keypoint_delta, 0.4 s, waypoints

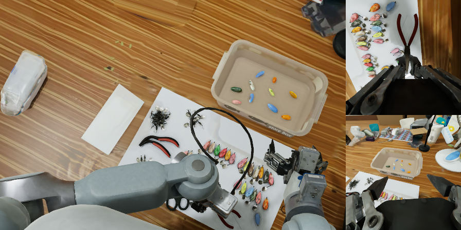R 303 992 203, 13 63 77, 99 -1 -16, 101. L 99 1131 65, 17 98 -11, -58 1 -82, 12. Camera 1196, 0 96 27, 100 0 0

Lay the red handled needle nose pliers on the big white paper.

L520521476510498506495499488
